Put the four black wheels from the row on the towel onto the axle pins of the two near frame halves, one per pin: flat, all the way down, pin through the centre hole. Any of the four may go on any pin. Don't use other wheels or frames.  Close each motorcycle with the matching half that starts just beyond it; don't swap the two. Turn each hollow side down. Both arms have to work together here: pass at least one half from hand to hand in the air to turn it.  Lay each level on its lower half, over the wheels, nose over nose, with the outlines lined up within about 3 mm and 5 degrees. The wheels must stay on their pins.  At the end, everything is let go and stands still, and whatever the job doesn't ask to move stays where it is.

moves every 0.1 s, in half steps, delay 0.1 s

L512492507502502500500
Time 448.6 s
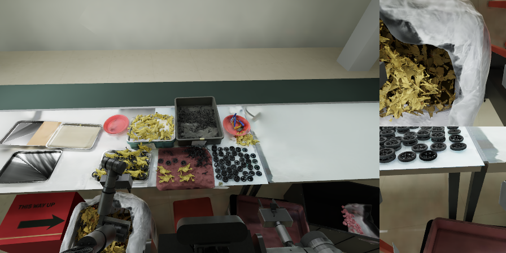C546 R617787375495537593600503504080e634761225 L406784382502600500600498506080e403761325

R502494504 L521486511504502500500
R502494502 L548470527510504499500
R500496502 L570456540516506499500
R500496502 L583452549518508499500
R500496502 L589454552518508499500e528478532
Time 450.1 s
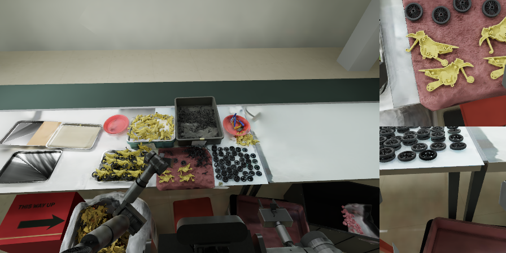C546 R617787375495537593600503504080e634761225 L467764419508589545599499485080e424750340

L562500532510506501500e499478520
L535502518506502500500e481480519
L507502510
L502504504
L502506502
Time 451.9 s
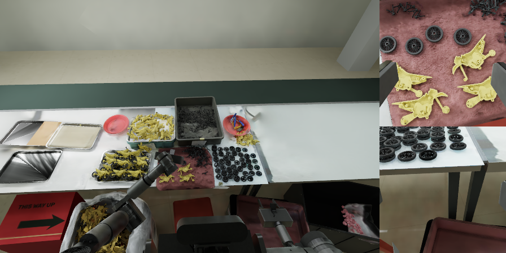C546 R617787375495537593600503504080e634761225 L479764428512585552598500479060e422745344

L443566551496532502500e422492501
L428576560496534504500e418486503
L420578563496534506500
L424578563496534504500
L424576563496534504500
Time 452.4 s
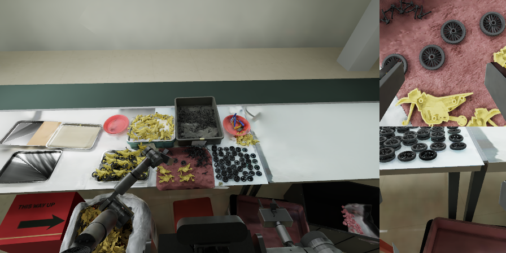C546 R617787375495537593600503504080e634761225 L466782441525587543585501448055e407742345

L435570552496530504500
L447560545496526502500
L472544524498518500500
L491528509498510498500
L500518502500508498500
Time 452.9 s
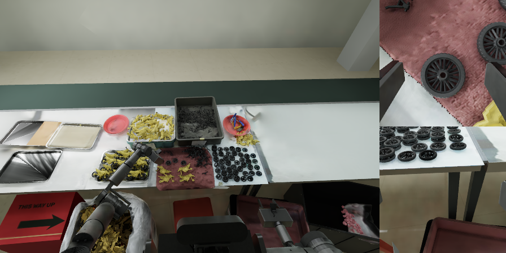C546 R617787375495537593600503504080e634761225 L454798451533588533570500428055e403734349

L500510502
L500504500
hold
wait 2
L500508500500504500500
L500516500500508500500
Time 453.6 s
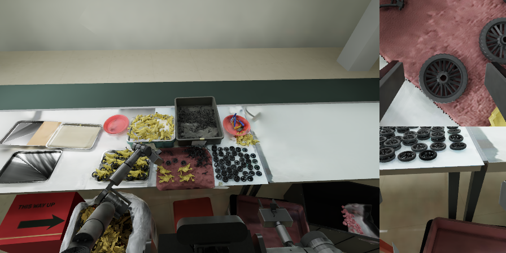C546 R617787375495537593600503504080e634761225 L454800451535588532568500426055e404734350

L500516500500506500500
L500514502500506500500
L500512500
L500506500500504500500
L500504500500502500495
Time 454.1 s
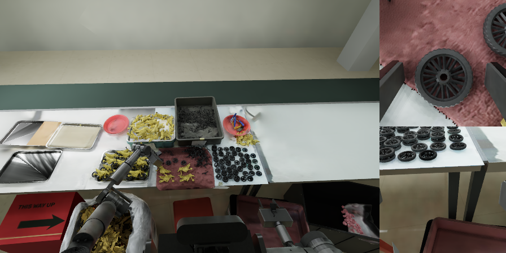C546 R617787375495537593600503504080e634761225 L454804451537588530563500423055e405733351

L500502500500500500495
L502500500500500500492
L500500500500500500492
L500500500500500500492
L500500500500500500492
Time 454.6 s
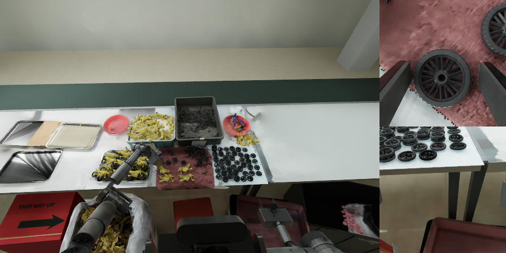C546 R617787375495537593600503504080e634761225 L454804452537588530563500422044e405732351

L500500500500500500492
L500500500500500500492
L500500500500500500492
L500500500500500500495
L500500500500500500495
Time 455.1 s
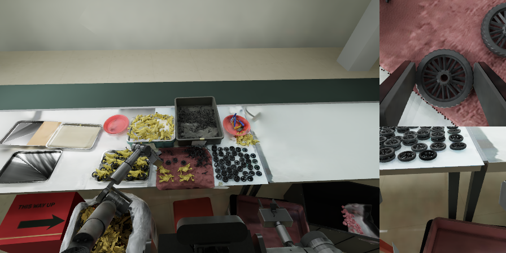C546 R617787375495537593600503504080e634761225 L454804452537588530563500422039e405732351

L500500500500500500506
hold
hold
hold
L500500500500500500514
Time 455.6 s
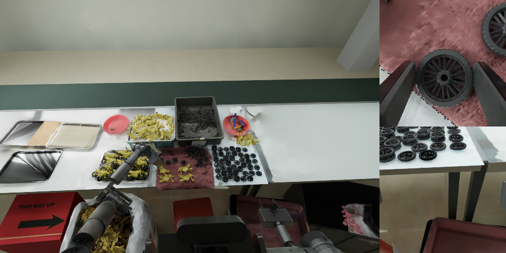C546 R617787375495537593600503504080e634761225 L454804452537588530563500422039e405732351

L500500500500500500506
hold
hold
hold
hold
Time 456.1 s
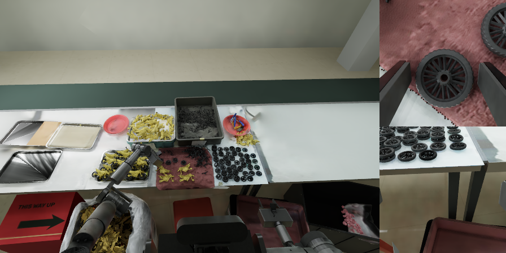C546 R617787375495537593600503504080e634761225 L454804452537588530563500422046e405732351

hold
L498482500500498500508
L496466500500496500508
L498464500506486496500
L504468500511478491500
L500502496504492492500
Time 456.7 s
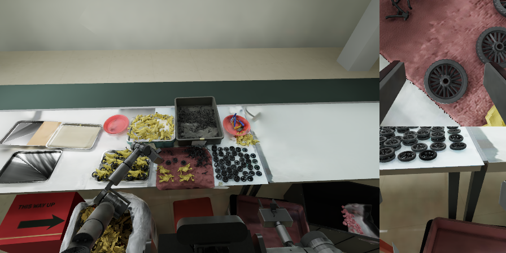C546 R617787375495537593600503504080e634761225 L454797452537586536569501427053e402734349

L498524496500508498500
L496520500500506500500
L498512502500504500500
L500504500
hold
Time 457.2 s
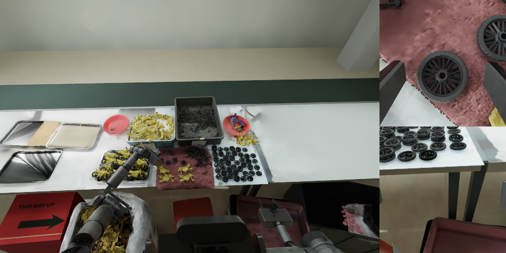C546 R617787375495537593600503504080e634761225 L453801451539585536567500426053e401737347

hold
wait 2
L502506502500502500500
L502512502500506500500
L502512502
L500510502500504500500
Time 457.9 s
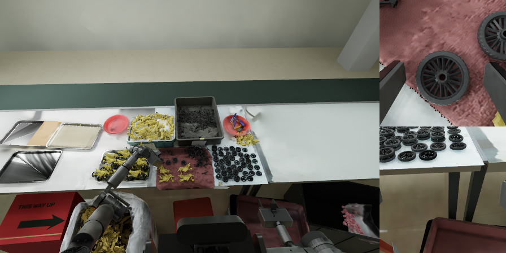C546 R617787375495537593600503504080e634761225 L454802452540585535565500424053e402736348

L502508500
L500506500500504500500
L502502500500502500495
L500502500500500500495
L500500500500500500492
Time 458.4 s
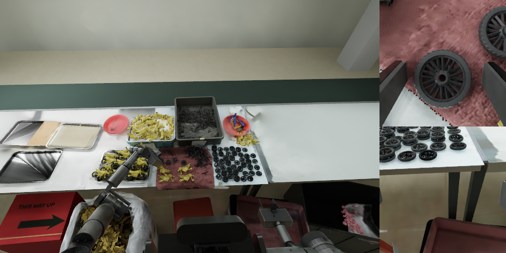C546 R617787375495537593600503504080e634761225 L454803452541585534563501422051e402736348

L500500500500500500492
L500500500500500500492
L500502500500500500492
L500500500500500500492
L500500500500500500492
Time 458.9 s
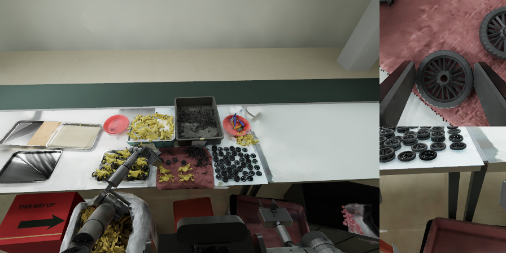C546 R617787375495537593600503504080e634761225 L454803452541585534563501423039e402736348

L500500500500500500495
L500500500500500500495
L500500500500500500506
hold
hold
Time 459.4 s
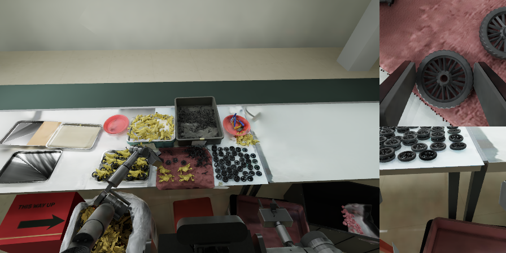C546 R617787375495537593600503504080e634761225 L454803452541585534563501423039e402736348

hold
L500500500500500500514
L500500500500500500506
hold
hold
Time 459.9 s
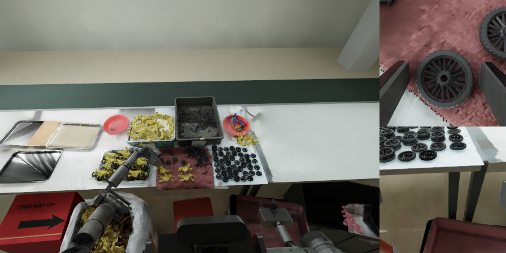C546 R617787375495537593600503504080e634761225 L454803452541585534563501423046e402736348

hold
hold
hold
L498484500500498500508
L496468500500496502508
L498464500500488500500
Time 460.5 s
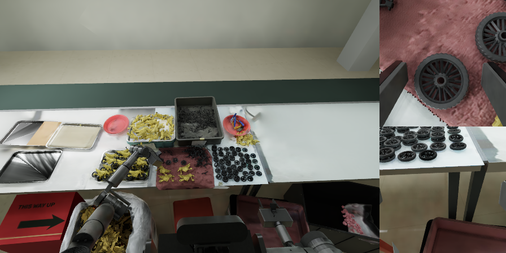C546 R617787375495537593600503504080e634761225 L454801452541585534564500423052e402736348

L502468500500478500500
L502492502502492500500
L502520498502508498500
L498520500498506498500
L498512500498504500500
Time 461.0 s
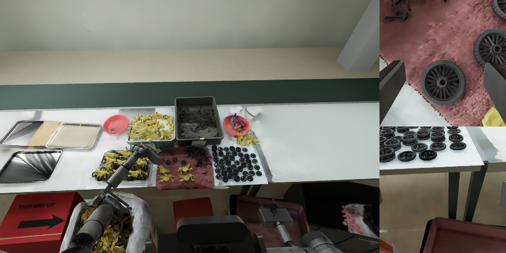C546 R617787375495537593600503504080e634761225 L454799452539584537569500427053e401737347

hold
hold
hold
hold
L500506502500504500500
L500514502500506500500
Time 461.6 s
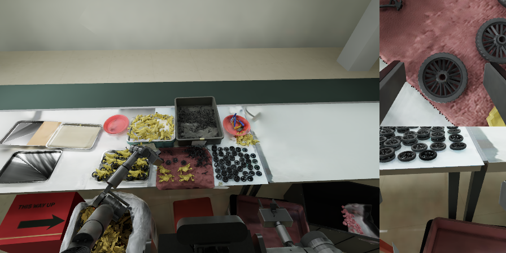C546 R617787375495537593600503504080e634761225 L454801452539585535567500426053e401736348

L502514502500506500500
L502514502500506500500
L500510502
L500508500500502500500
L500504500500502500495
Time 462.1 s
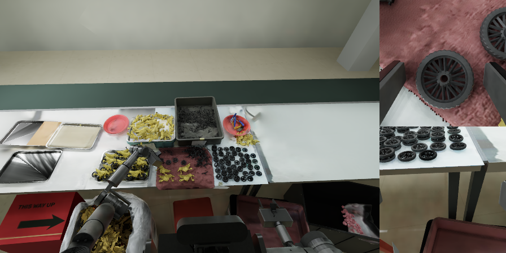C546 R617787375495537593600503504080e634761225 L454803452541585534563500423053e403735349

L500502500500500500495
L500500500500500500492
L500500500500500500492
L500500500500500500492
L500500500500500500492
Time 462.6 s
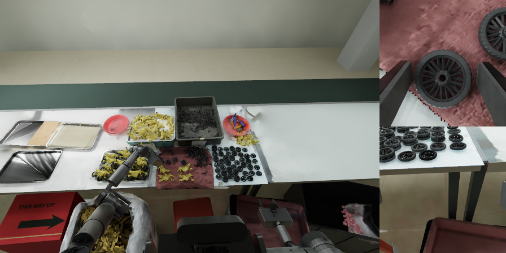C546 R617787375495537593600503504080e634761225 L454803453541585534563500422043e403735349

L500500500500500500492
L500500500500500500492
L500500500500500500495
L500500500500500500495
L500500500500500500506
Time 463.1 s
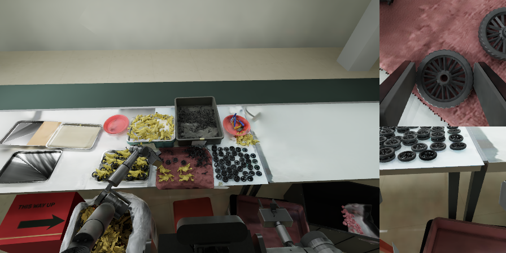C546 R617787375495537593600503504080e634761225 L454803453541585534563500422039e403735349

hold
hold
hold
L498486498
L498470496
L527464480500498502500
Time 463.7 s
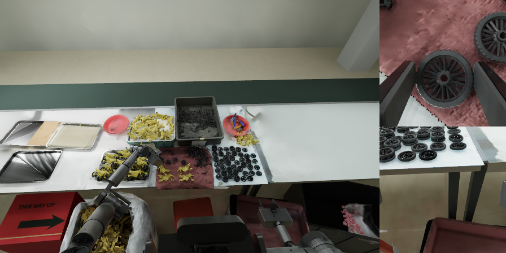C546 R617787375495537593600503504080e634761225 L455801452542584534563500422039e403735349

L556464463500496502500
L586468445502494502500
L598470436502490502500
L609484429500484502500
L611492427500478502500
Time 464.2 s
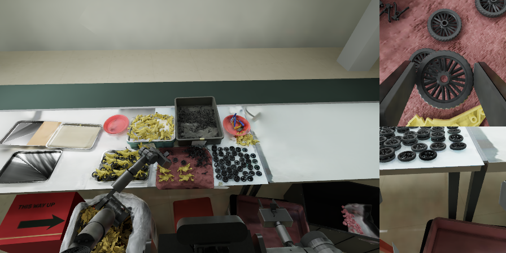C546 R617787375495537593600503504080e634761225 L471792441536585538570502429039e405743344

L613500423500476502500
L615502425500474500500
L617504423500472500500
L617502423500472502500
L600504434498482502500
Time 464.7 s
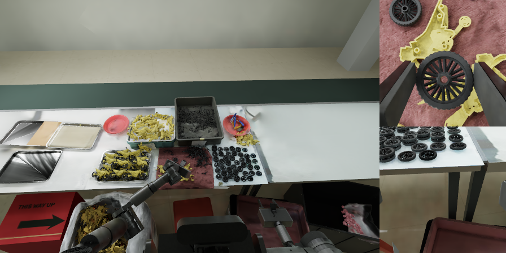C546 R617787375495537593600503504080e634761225 L497792424522586546587504451039e423753338

L581504447498492500500
L542516473500516500500
L517526491500538500500
L492524503500532500500
L492518505500524500500
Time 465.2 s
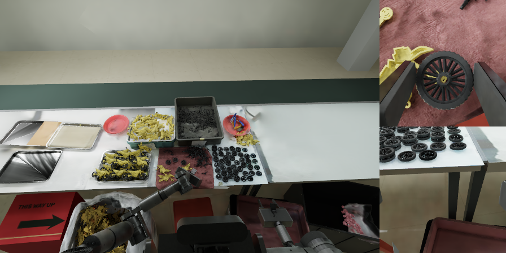C546 R617787375495537593600503504080e634761225 L512796414527586543581503442039e432755335

L494512504500516502500
L494506504500508502500
Le504506494
Le506508492
L504498500
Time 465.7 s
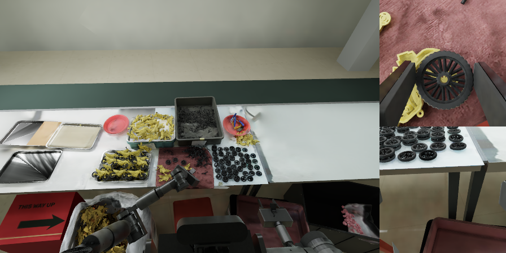C546 R617787375495537593600503504080e634761225 L510797416531586540575504434039e428755336

hold
hold
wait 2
L502502496500508500500
L506504492500516500500
L502504496500512500500
